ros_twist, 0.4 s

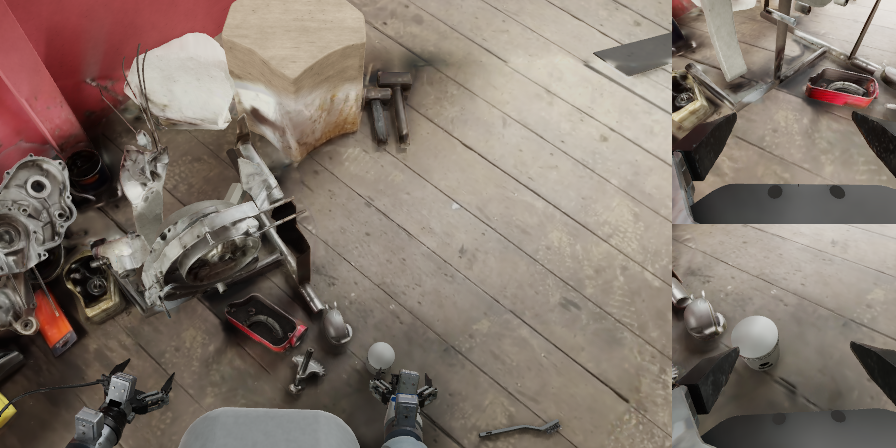R 328 -222 131, 72 -11 -68, -11 -99 4, 101. L 304 325 229, 80 -23 -56, -26 -96 1, 101. Camera 29 -44 1500, 44 -1 -90, 2 -100 2

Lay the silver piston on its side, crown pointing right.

right_twist: {linear: {x: 0.029, y: 0.081, z: -0.059}, angular: {x: 0.00, y: -0.18, z: -0.28}}
right_gripper: {position: 0.101}
left_twist: {linear: {x: 0.000, y: 0.000, z: 0.000}, angular: {x: 0.00, y: 0.00, z: 0.00}}
left_gripper: {position: 0.101}
